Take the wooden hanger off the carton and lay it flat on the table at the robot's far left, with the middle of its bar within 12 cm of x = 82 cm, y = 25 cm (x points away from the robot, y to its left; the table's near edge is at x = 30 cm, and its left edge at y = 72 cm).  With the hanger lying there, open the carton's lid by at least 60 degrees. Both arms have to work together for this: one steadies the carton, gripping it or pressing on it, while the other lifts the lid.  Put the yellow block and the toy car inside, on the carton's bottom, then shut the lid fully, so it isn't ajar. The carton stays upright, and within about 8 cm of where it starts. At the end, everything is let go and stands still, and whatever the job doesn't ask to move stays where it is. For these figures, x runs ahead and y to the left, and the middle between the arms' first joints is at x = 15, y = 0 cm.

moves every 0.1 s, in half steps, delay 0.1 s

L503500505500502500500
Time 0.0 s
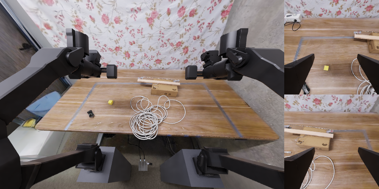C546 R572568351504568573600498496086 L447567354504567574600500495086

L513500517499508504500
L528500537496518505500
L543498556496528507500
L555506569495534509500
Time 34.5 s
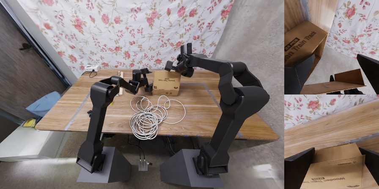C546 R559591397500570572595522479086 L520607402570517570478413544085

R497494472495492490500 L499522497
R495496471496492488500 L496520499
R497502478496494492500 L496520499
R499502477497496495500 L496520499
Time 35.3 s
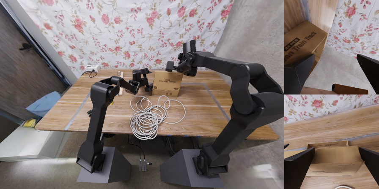C546 R559585387499570571598516485086 L521607402570517569478413544084

R503502478499498497500 L494520500
R501504473501498496500 L496522499
R502502469 L496522499
R502504469501498496500 L496520499
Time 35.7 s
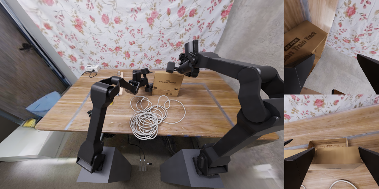C546 R558584383499569573598515487086 L521607402570517569478413544084

R502504469503498497500 L496520499
R503506472501498496500 L496520499
R502508473501500496500 L496520499
R503510472502500494500 L496520499
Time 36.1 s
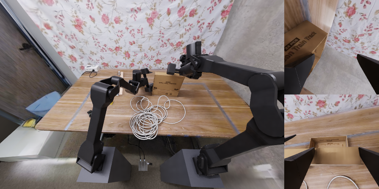C546 R557583377498566575598515490086 L521607402570517569478413544084

R504512470504500495500 L496522499
R502512467 L496522499
R504512468501498496500 L494520500
R505510472 L496520499
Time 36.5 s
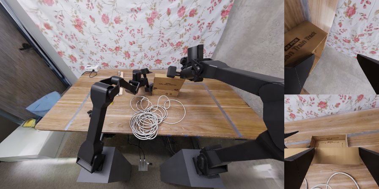C546 R556583371498563577599513492086 L521607402570517569478413544084

R505516472503500497500 L496522499
R505518472 L496520499
R505520472503502497500 L496518499
R505520472 L496520499
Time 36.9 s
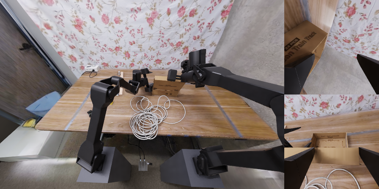C546 R556584365497560580599513494086 L521607402570517569478413544084

R504520474501502498500 L496522499
R506518477501502498500 L496520499
R506518481 L496520499
R506518483501502498500 L496520499
